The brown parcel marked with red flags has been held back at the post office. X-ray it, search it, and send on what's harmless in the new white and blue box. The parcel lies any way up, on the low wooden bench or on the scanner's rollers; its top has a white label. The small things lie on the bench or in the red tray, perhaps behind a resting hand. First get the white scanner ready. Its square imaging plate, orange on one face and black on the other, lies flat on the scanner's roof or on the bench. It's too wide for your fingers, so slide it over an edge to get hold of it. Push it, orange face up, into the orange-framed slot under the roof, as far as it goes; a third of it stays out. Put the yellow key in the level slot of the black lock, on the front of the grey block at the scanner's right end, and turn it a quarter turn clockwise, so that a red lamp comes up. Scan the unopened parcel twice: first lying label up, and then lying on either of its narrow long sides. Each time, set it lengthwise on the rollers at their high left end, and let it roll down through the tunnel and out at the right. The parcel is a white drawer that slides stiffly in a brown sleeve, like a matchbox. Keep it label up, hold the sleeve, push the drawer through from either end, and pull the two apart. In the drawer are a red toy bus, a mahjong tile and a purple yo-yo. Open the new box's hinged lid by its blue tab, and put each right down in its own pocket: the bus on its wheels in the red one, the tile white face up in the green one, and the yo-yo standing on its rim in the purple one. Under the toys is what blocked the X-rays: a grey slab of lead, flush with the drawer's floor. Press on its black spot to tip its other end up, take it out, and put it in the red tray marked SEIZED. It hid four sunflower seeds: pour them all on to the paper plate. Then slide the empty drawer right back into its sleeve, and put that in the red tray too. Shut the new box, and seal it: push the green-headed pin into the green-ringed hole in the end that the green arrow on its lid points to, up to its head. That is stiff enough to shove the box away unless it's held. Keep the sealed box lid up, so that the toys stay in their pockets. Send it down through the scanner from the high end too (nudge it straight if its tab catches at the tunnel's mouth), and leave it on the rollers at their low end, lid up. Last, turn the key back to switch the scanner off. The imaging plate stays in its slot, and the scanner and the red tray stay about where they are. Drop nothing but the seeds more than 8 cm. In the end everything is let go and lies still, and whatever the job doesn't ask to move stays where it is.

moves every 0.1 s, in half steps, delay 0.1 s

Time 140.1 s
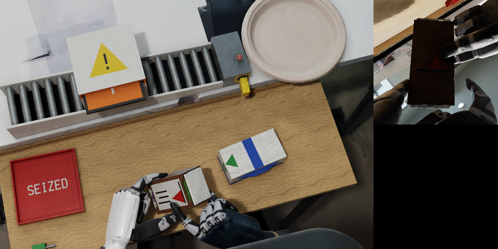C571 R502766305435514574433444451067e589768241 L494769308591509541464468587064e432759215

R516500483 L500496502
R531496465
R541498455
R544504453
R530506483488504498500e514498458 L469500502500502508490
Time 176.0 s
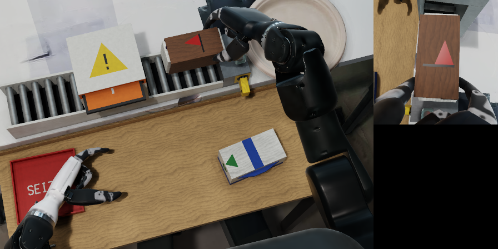C571 R513746371444583497469483594050e561733299 L465780321594524524472515595085e451766229

R513528435530498504490e494600413 L506498501
R508528436532498504490e482592405 L504498501
R489528429533496510490 L504498501
R485532428533494508490 L504498501e513502509
R493540429531496506490 Le515502509
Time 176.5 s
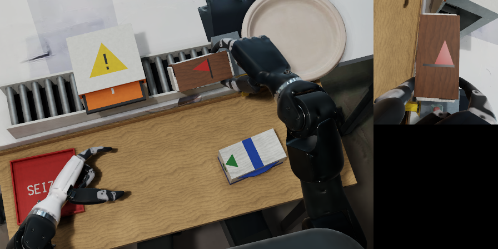C571 R515747359441578522469453583050e563753280 L466781320594525523473515595085e452766229

R493544429531498506490 L502496502
R489546429531498508490
R486550424529498508490
R484554424529498506490
R482556423531498506490
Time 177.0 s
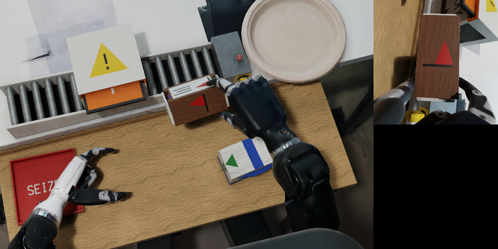C571 R512752345437564544470427562050e566765258 L466781320594524523473515595085e454766230

R478560422531496508490e535526401
R478562422529496508490e539518416
R491552449514498501490
R497550455514500501490
R482538446528500503490
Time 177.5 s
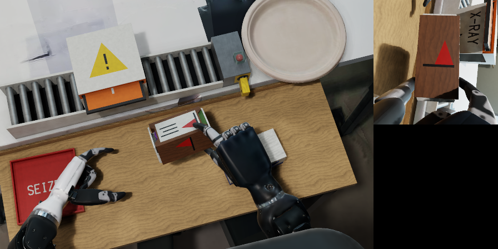C571 R507760332433549556473414542050e570769242 L466781320594524523473515595085e454766230

R479534449518496503490e518502471
R477538453511496504490e516502479
R483524460520500504490
R485528462518500503490
R486524469511498504490
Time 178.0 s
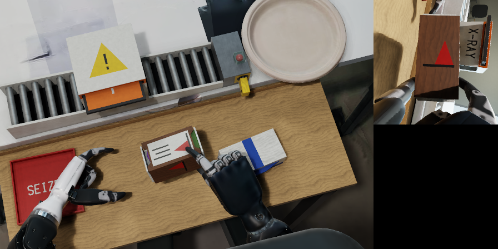C571 R503767322431534564475406522050e572770236 L466781320594524523473515595085e454766230

R485520473510498502490
R485510475509500504490
R482508476507500503490
R486508479506500503490e500500500
R486506479506498503490e502500502
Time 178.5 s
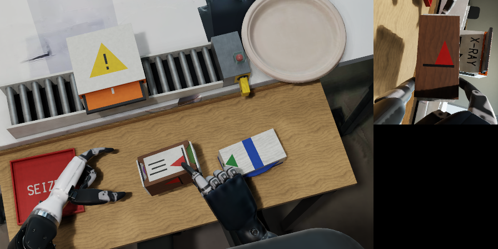C571 R500770317431528567476404515050e572770235 L466781320594524523473515595085e454766230

R489504482507498503490
R492504486508500502490
R490504488508500502490 Le509500506
R492500490 Le509500506
R491496492
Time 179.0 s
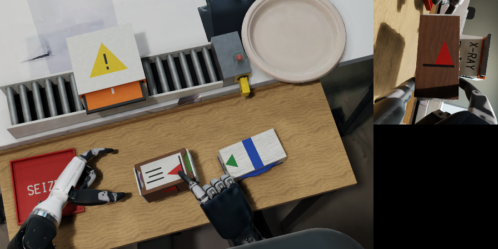C571 R500772314431525568476404511050e572770235 L466781320594524523473515595085e454766230

R493492495
R493494495
R493494495
R493496497
R496498497
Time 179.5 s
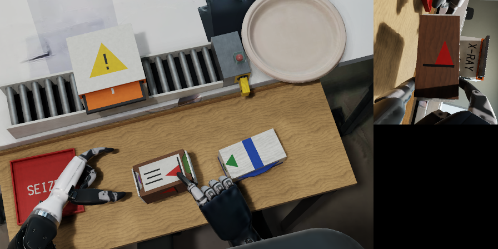C571 R499772314430524568477403510050e571770235 L466780320594524523473515595085e455766230

hold
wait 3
L510498502
L522494504
L527492505498502498500
L529494506
